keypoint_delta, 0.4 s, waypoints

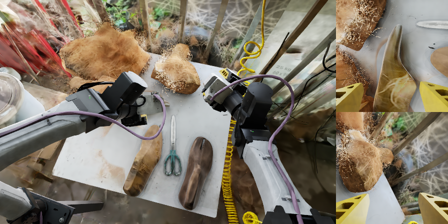R 148 585 343, -38 32 87, 58 -64 50, 58. L -86 631 283, 29 84 45, 17 42 -89, 67. Camera 762, 0 93 38, 100 0 0

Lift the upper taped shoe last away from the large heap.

R502496471506513497542541498 L523532515498497510510493500
